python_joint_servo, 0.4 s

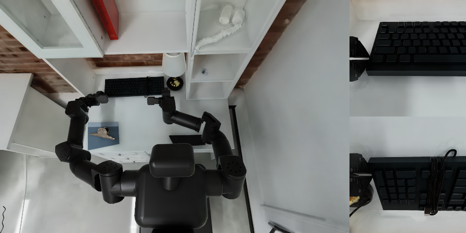R joints -56 -4 78 -72 24 63 34, 637 38 6, 70 3 -72, 72 1 70, 4. L joints -39 57 -35 -60 -26 -8 -38, 622 511 8, 69 -1 -73, -73 -2 -69, 4. Camera 1 -21 1154, 35 0 -94, -3 -100 -1
right.servo_j([-0.974, -0.066, 1.355, -1.257, 0.424, 1.104, 0.586])
right.gripper.move(0.004)
left.servo_j([-0.674, 1.002, -0.603, -1.054, -0.445, -0.139, -0.670])
left.gripper.move(0.004)

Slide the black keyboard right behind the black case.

right.servo_j([-0.967, -0.063, 1.365, -1.303, 0.428, 1.129, 0.591])
left.servo_j([-0.623, 1.034, -0.589, -1.145, -0.419, -0.105, -0.668])
